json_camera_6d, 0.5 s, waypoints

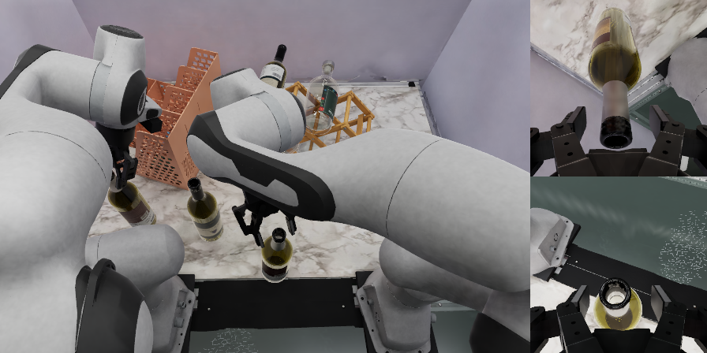R 22 119 692, 24 87 42, -92 35 -19, 60. L -348 -5 766, -32 74 60, 72 60 -36, 60. Camera 935, 1 -50 -87
{"right": {"position": [0.022, 0.119, 0.692], "rotation": [0.309, 0.344, -0.887, -0.920, 0.345, -0.186], "gripper": 0.060}, "left": {"position": [-0.348, -0.005, 0.766], "rotation": [0.621, -0.313, 0.719, 0.715, 0.600, -0.357], "gripper": 0.060}}

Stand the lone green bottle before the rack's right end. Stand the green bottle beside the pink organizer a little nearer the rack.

{"right": {"position": [0.028, 0.129, 0.705], "rotation": [0.338, 0.364, -0.868, -0.915, 0.344, -0.213], "gripper": 0.040}, "left": {"position": [-0.354, 0.002, 0.771], "rotation": [0.622, -0.331, 0.710, 0.714, 0.612, -0.339], "gripper": 0.040}}
